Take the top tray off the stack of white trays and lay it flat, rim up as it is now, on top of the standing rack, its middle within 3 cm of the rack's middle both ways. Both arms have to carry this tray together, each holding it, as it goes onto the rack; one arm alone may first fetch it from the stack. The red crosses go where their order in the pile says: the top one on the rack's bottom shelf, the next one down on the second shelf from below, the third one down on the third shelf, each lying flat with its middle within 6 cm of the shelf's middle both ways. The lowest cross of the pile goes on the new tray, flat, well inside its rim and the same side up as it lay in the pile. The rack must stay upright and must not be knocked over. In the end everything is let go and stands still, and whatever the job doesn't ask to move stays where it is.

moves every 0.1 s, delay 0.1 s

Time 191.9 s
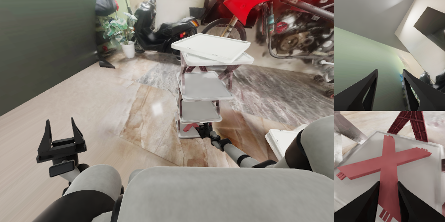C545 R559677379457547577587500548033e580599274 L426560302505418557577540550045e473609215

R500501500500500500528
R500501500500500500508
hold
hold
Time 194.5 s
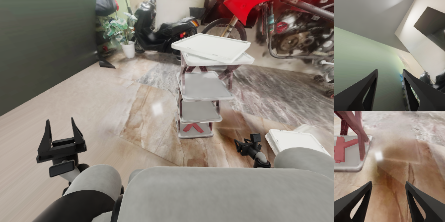C545 R618661340496540592600499505062e612583235 L426560302505418557577540550046e473609215

R551494451498515500500
R547497448498515500500e514472486
R545500445498515500500e450539419
R538507438496515501500
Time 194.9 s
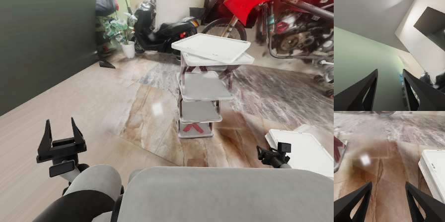C545 R640653325515537592599498484062e615574227 L426560302505418557577540550046e473609215

R550506424498522502500e394577412
R563507407498529502500e394564435
R562506404498530502500e405549458
R545510412498527503500e425533476
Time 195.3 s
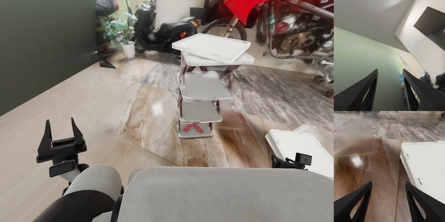C545 R653653306532538587594498466062e593591206 L426560302505418557577540550046e473609215

R527511434499520503500e452518490
R512506462500511502500
R512503470501509501500
R511506474500508500500e480511506
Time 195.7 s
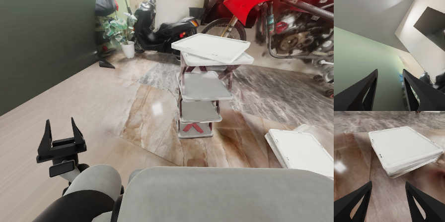C545 R663655284550541576584499445062e574598200 L426560302505418557577540550046e473609215

R507513475499507501500e478514510
R503518487500504501500
R502519497
R501515500e492512517
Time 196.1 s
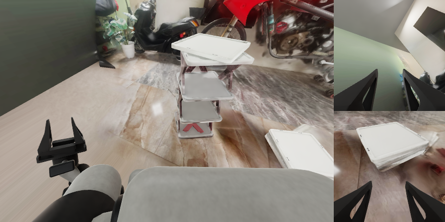C545 R667659274558541571578498437062e568602204 L426560302505418557577540550046e473609215

R498512502e488513518
R499505501
R501503499
R501502499
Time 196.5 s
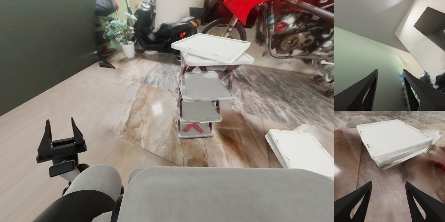C545 R666663275557540572579499438062e566605208 L426560302505418557577540550046e473609215

R500502498
R500502498
R500502498
R500502498
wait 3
B496497495
B493494489
B490490485
B489487483
B488486482
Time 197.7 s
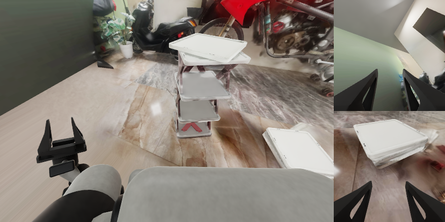C545 R666663275557540572579499438062e566606209 L426560302505418557577540550046e473609215

B488486482
B489486482
B489485482
B489485482
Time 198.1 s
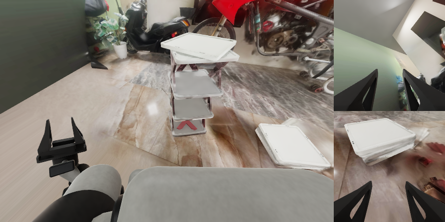C545 R666663275557540572579499438062e566606209 L426560302505418557577540550046e473609215

B489485482
B489485481
B489485482
B490485482
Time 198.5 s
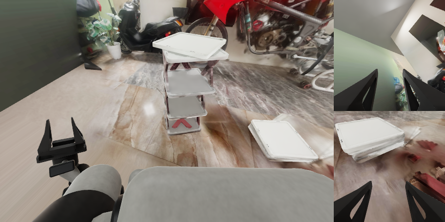C545 R666663275557540572579499438062e566606209 L426560302505418557577540550046e473609215

B490485482
B490485482
B489485481
B489485481
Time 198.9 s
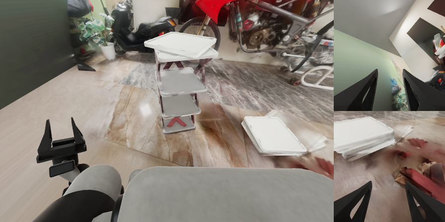C545 R666663275557540572579499438062e566606209 L426560302505418557577540550046e473609215

B489485481
B489485482
B489485482
B489485482
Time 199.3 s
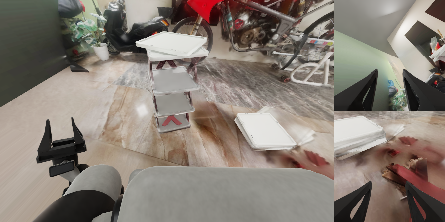C545 R666663275557540572579499438062e566606209 L426560302505418557577540550046e473609215

B489485482
B489486482
B489486482
B488486482
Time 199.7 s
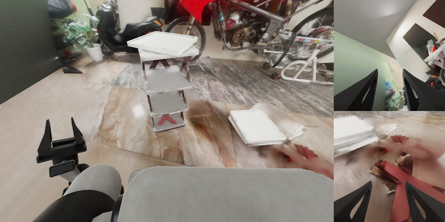C545 R666663275557540572579499438062e565606209 L426560302505418557577540550046e473609215

B488486482
B491490487
B494494493
hold
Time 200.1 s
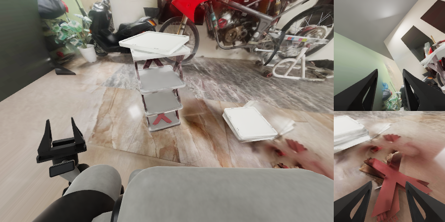C545 R666663275557540572579499438062e565606209 L426560302505418557577540550046e473609215

hold
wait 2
R500502501500502500500
R499503501500503500500
R499506503500507500500
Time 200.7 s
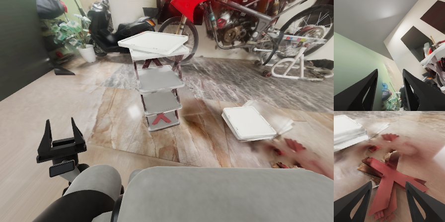C545 R667664274558541571578499437062e565606210 L426560302505418557577540550046e473609215

R498508505501510500500e482513524
R495510510501511500500e479515530
R495511511502512501500
R499510507501511500500
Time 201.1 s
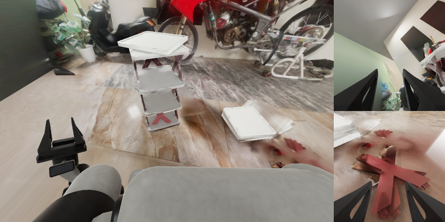C545 R665668275567541562568499427062e559609217 L426560302505418557577540550046e473609215

R499512505501509499500
R497518504501505500500
R498519502e500504517
R501513501e501504514
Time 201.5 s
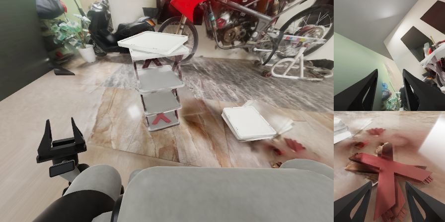C545 R665674276573541555560499420062e558611223 L426560302505418557577540550046e473609215

R500508505
R502501503501500499460
R502499502500499499460
R501498502500499499460
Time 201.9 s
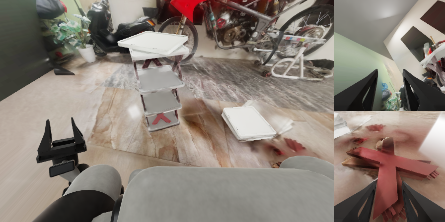C545 R664677276573541555560500420040e558612226 L426560302505418557577540550046e473609215

R501498501500500499468
R501499501500500500468
R501499501500500500468
hold
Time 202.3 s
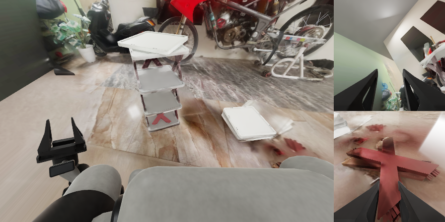C545 R664677276573541555560499420032e558612226 L426560302505418557577540550046e473609215

hold
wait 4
R500500500500500500514
R501500500500500500514
R500501500500500500513
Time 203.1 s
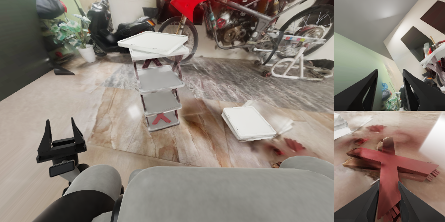C545 R665676277573541555561499420037e558612226 L426560302505418557577540550046e473609215

hold
R500502500
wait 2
R500499500
R500496500
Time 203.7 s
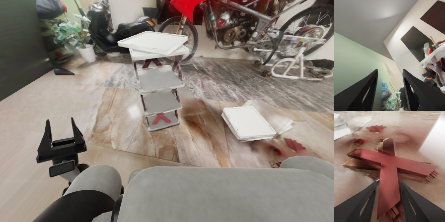C545 R665676277573541555561499420044e558612226 L426560302505418557577540550046e473609215

R500496501501500499460
R500498499500500499460
R499501498500500500469
R499502498500500500469
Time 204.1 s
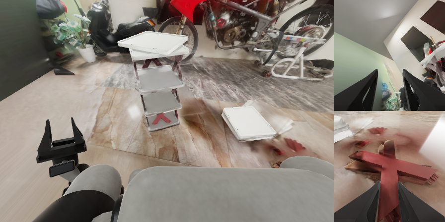C545 R665675278573540556561499421032e558612226 L426560302505418557577540550046e473609215

R500502498500500500469
R500502499
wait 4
R500501499500500500514
R500501500500500500512
R500501500500500500511
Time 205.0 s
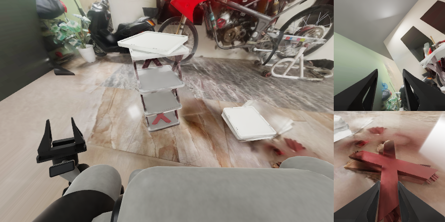C545 R665675277573540555561499421037e558612225 L426560302505418557577540550046e473609215

hold
hold
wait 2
R500503500
R500505500
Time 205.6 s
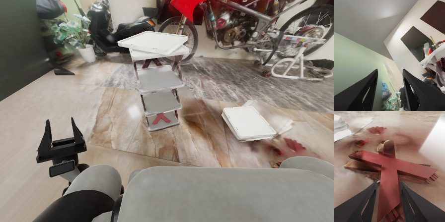C545 R665675277573540555561499421042e558612225 L426560302505418557577540550046e473609215

R499505500500500501460
R500501503500500500460
R500499505500499500468
R501499504501500500468
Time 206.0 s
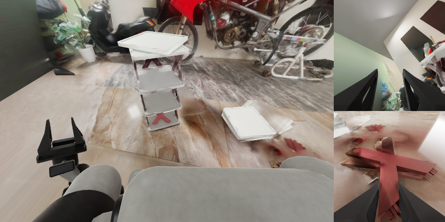C545 R665677275573541554560499420033e558612226 L426560302505418557577540550046e473609215

R501499503501500500468
R500499504
R500500503
hold
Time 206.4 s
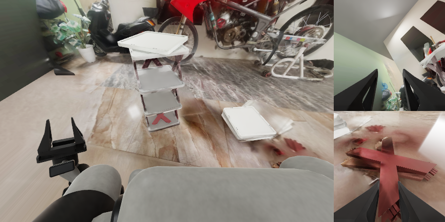C545 R665677276573541555560499420033e558612226 L426560302505418557577540550046e473609215

hold
hold
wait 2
R500496500
R500492500
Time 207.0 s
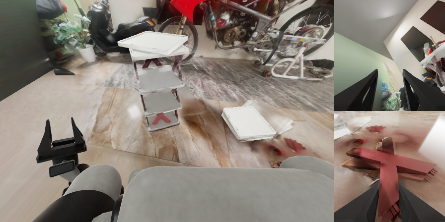C545 R665676276573541555560499420033e558612226 L426560302505418557577540550046e473609215

R499484501
R499480497
R498480501500499499490
R497483508500497499490
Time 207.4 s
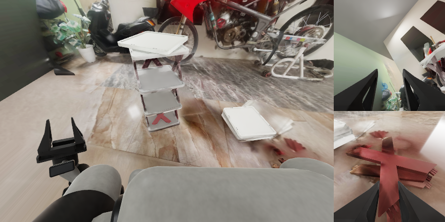C545 R665669279572540557562500422033e556612224 L426560302505418557577540550046e473609215

R494485518501495499490e493502505
R492485525501493498490e493503508
R488482536502491498490
R485476546503489497490
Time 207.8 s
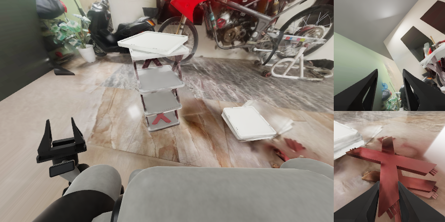C545 R663663285569538561567499425033e554612224 L426560302505418557577540550046e473609215

R479474554504487497490
R475474556504486496490
R472475555504486496490
R469476554504486497490
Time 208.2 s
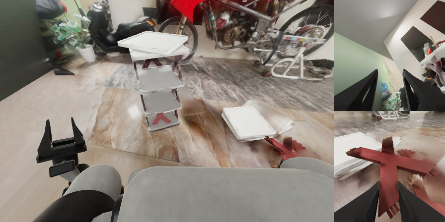C545 R655652308557531576580499440033e555612226 L426560302505418557577540550046e473609215

R466477551504487497490
R465478549504487497490
R465482543504489498490
R468484537504490498490e498503509
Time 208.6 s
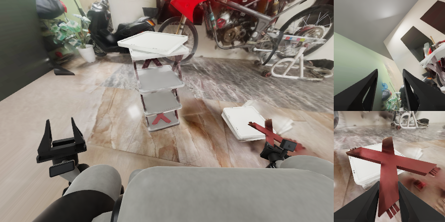C545 R641644329543525587590500456033e556613229 L426560302505418557577540550046e473609215

R471488530503492498490
R474489525503493499490
R479490520502495499490
R483492516502496499490
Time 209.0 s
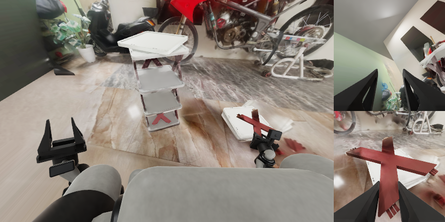C545 R630639341533521592594500466033e556614231 L426560302505418557577540550046e473609215

R489495510501497499490
R493497506
R497498503
R498499502
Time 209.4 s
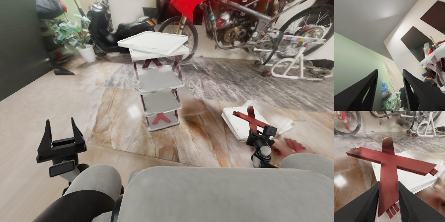C545 R626638344530520593595499470033e556614232 L426560302505418557577540550046e473609215

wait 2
B497504503
B495509506
B493513509
B492516511
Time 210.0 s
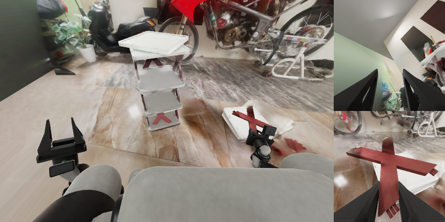C545 R626637345529520594595499470033e556614232 L426560302505418557577540550046e473609215

B492518511
B492518511
B493518511
B493518512
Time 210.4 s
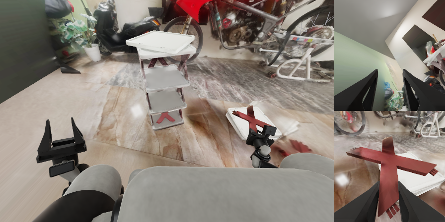C545 R626637345530520593595499470032e556614232 L426560302505418557577540550046e473609215

B493518512
B493518512
B492518511
B492518511
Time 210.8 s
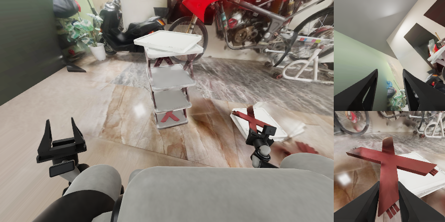C545 R626637345530520593595499470032e556614232 L426560302505418557577540550046e473609215

B492518511
B493518511
B493518512
B493518512
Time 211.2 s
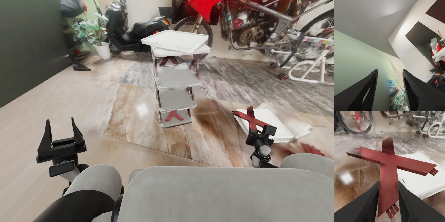C545 R626637345530520593595499470032e556614232 L426560302505418557577540550046e473609215

B492518512
B492518511
B492518511
B493518511
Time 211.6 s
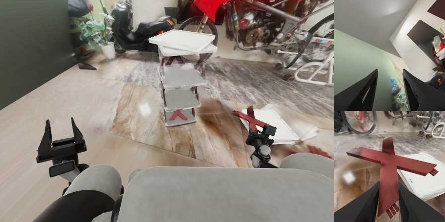C545 R626637345530520593595499470032e556614232 L426560302505418557577540550046e473609215

B493518511
B493518512
B493518512
B493518512
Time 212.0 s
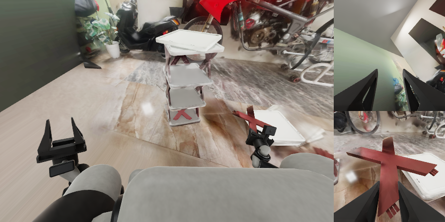C545 R626637345530520593595499470032e556614232 L426560302505418557577540550046e473609215

B493518511
B492518511
B492518511
B492518511
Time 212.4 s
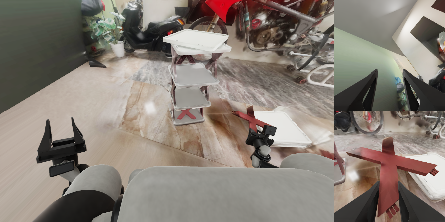C545 R626637345530520593595499470032e556614232 L426560302505418557577540550046e473609215

B493518512
B493518512
B493518511
B493518511
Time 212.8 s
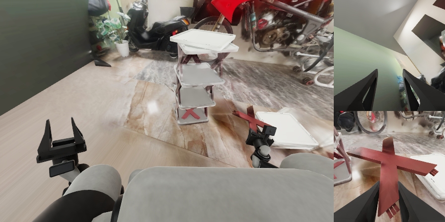C545 R626637345530520593595499470032e556614232 L426560302505418557577540550046e473609215

B493518511
B493518511
B493518512
B493518512
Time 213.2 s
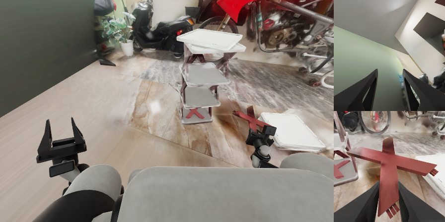C545 R626637345530520593595499470032e556614232 L426560302505418557577540550046e473609215

B492518512
B492518511
B492518511
B493518511
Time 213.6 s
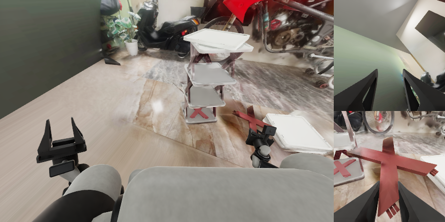C545 R626637345530520593595499470032e556614232 L426560302505418557577540550046e473609215

B493518512
B495514508
B497509505
B498505502
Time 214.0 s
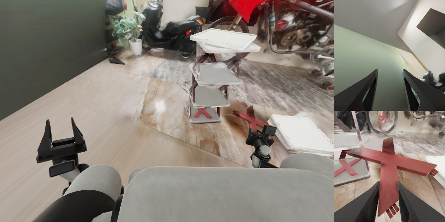C545 R626637345530520593595499470032e556614232 L426560302505418557577540550046e473609215

hold
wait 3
R497499503501498499490
R493498506
R484495515500494498490
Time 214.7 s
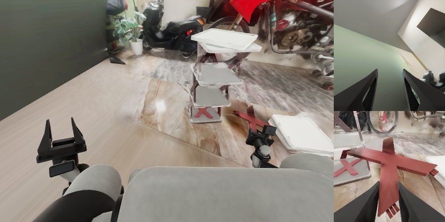C545 R625637345529519594596499470032e556614232 L426560302505418557577540550046e473609215

R477493522500492497490
R468485531500490496490
R460483536500488496490
R453481539499488497490
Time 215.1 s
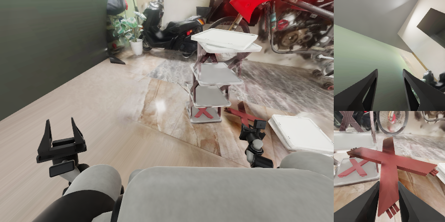C545 R615634355519520596598495481032e558614234 L426560302505418557577540550046e473609215

R451481540498490498490
R452484540497494500490
R459487539497499500490
R466492537496504501490
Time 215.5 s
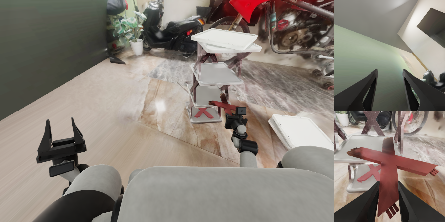C545 R595629371508524597599493493032e559614242 L426560302505418557577540550046e473609215

R469497536495507503490
R475502533494509504490
R477503531495510504490
R481503529495510504490
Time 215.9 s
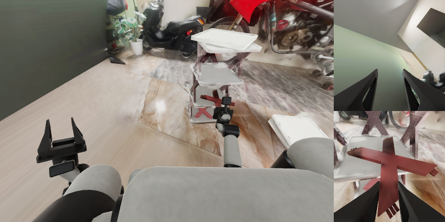C545 R584629384518532593598495483032e554612256 L426560302505418557577540550046e473609215

R481504526495510504490
R484503523496509503490
R484503521497508503490
R489502521498506503490e476485527
